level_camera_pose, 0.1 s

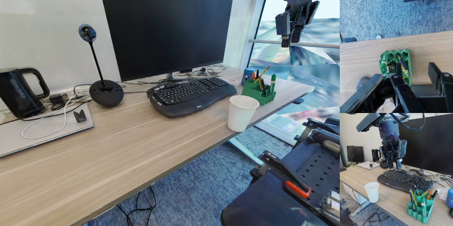R 391 56 501, 23 97 5, -88 23 -41, 42. Camera 326, -2 54 84, 100 3 0
R598514375523597505412523459042

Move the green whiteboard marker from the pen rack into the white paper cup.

R602519385525597504414524456042
